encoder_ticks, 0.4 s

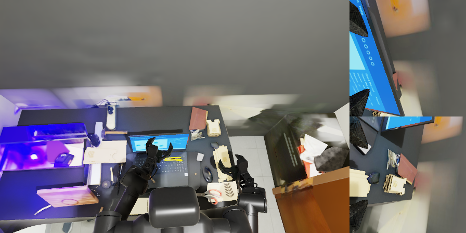R joints 31 -13 -22 -131 -7 39 31, 383 -329 219, 79 23 -56, 28 -96 0, 95. L joints 5 17 -24 -121 15 38 10, 495 45 245, 85 -34 -40, -37 -93 1, 95. Camera 57 -10 1467, 43 -1 -90, -3 -100 0
2405,1903,1799,563,1971,2493,2401,95,2104,2239,1780,676,2223,2477,2162,95

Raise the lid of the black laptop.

2405,1903,1799,563,1971,2493,2401,95,2103,2237,1781,674,2222,2479,2161,95
